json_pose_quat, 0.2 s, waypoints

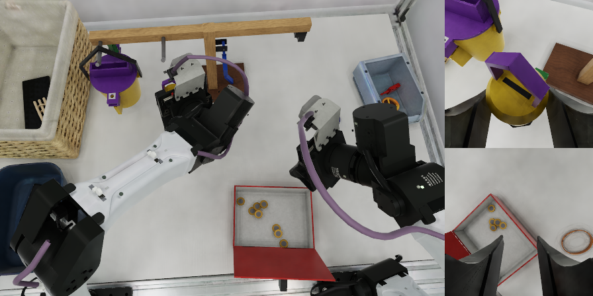R 244 -167 188, 48 55 -69, 67 -73 -12, 37. L 416 86 158, 82 48 -33, 46 -88 -12, 58. Camera 68 -4 811, 33 -1 -94, -7 -100 -1
{"right": {"position": [0.244, -0.167, 0.188], "rotation": [0.193, -0.864, -0.313, -0.346], "gripper": 0.037}, "left": {"position": [0.416, 0.086, 0.158], "rotation": [0.187, -0.799, -0.162, -0.549], "gripper": 0.058}}

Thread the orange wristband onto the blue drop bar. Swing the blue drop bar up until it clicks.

{"right": {"position": [0.257, -0.225, 0.202], "rotation": [0.072, -0.912, -0.119, -0.386], "gripper": 0.038}, "left": {"position": [0.433, 0.096, 0.190], "rotation": [0.192, -0.766, -0.242, -0.564], "gripper": 0.016}}
